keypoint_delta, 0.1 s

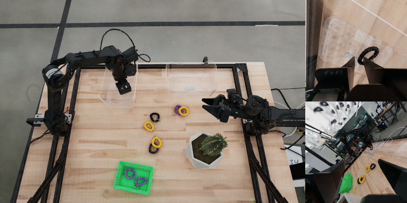R 201 818 356, -97 0 25, 18 72 67, 80. L -181 969 536, -1 100 -2, 38 -2 -92, 20. Camera 1024, -2 91 41, 100 2 0

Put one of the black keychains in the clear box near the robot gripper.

R500500500500501500500501500 L514454480506499497514499509
